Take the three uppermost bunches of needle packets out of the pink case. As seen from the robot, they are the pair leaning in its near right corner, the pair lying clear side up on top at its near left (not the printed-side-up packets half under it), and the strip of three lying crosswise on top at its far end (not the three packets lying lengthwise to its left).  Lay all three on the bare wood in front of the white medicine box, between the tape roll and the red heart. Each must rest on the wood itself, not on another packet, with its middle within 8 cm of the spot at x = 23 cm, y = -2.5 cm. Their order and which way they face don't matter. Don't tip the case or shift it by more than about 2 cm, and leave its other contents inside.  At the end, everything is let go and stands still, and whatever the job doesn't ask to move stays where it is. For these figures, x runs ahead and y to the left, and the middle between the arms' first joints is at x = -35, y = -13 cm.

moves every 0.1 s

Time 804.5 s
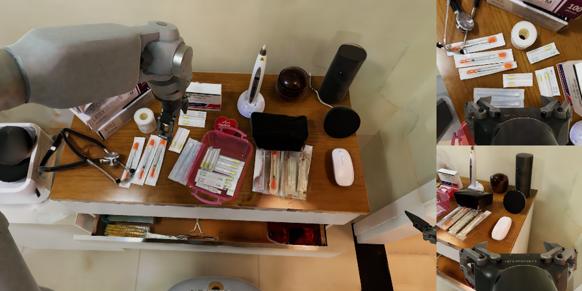C564 R616677300468561573593505538102e613637159 L474690348498600505535496594091e423566287

hold
hold
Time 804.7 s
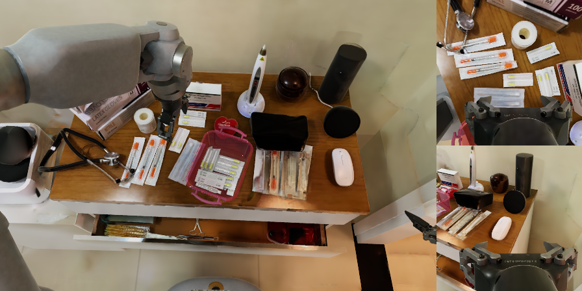C564 R616677300468561573593505538102e613637159 L475690348498600505535496594091e423566287

hold
hold
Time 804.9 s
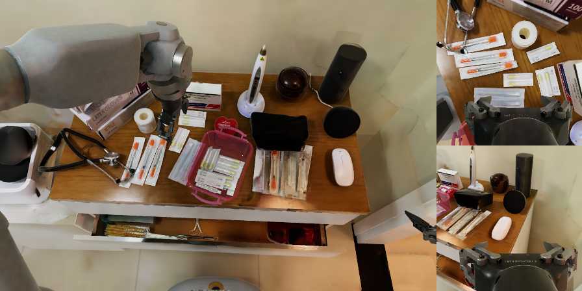C564 R616677300468561573593505538102e613637159 L475690348498600505535496594091e423566287

hold
hold
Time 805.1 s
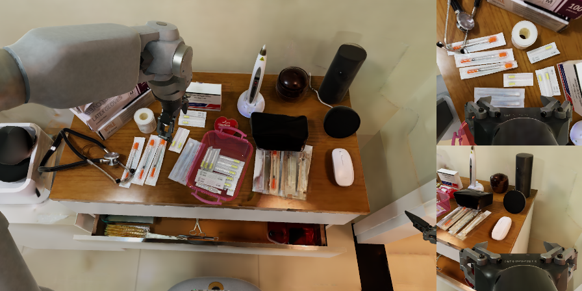C564 R616677300468561573593505538102e613637159 L475690348498600505535496594091e423566287

hold
hold
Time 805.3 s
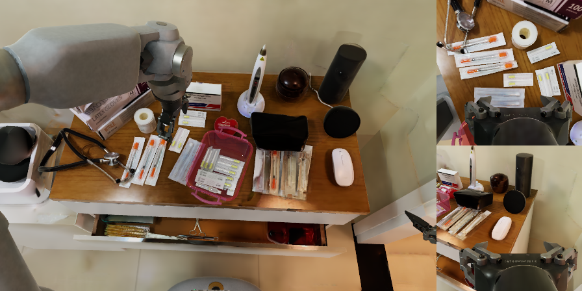C564 R616677300468561573593505538102e613637159 L475690348498600505535496594091e423566287

hold
hold
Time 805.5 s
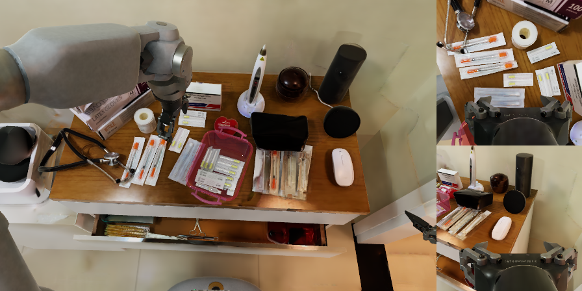C564 R616677300468561573593505538102e613637159 L475690348498600505535496594091e423566287

done
